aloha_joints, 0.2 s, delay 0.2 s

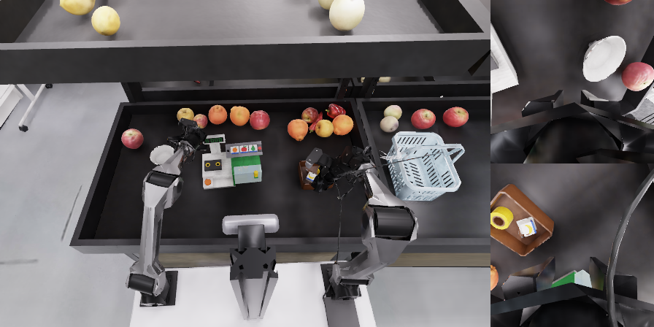R joints -5 92 -59 21 54 -67, 321 -260 206, 20 26 -94, -78 62 1, 43. L joints -16 141 -113 37 55 -27, 553 255 128, 40 40 -83, 1 90 43, 24. Camera -160 -4 1084, 54 0 -84, -3 -100 -2
[-0.281, 2.465, -1.973, 0.643, 0.967, -0.480, 0.29, -0.082, 1.613, -1.035, 0.360, 0.947, -1.172, 0.50]

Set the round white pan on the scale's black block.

[-0.240, 2.566, -2.041, 0.696, 1.024, -0.516, 0.27, -0.082, 1.613, -1.035, 0.360, 0.947, -1.172, 0.51]
